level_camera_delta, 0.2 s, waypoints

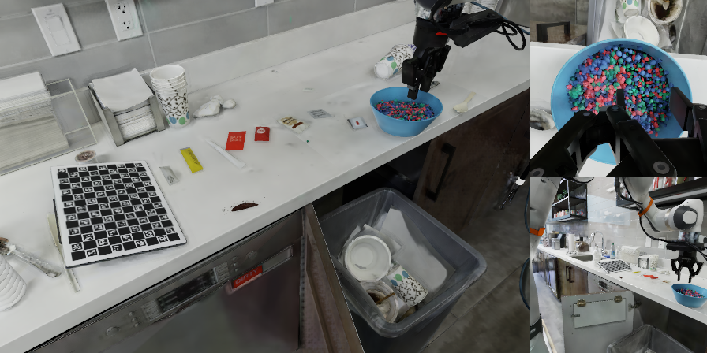R 340 403 751, 3 100 1, -80 3 -60, 47. Camera 525, -3 65 76, 100 5 0

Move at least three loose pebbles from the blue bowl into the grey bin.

R495500528498496502499
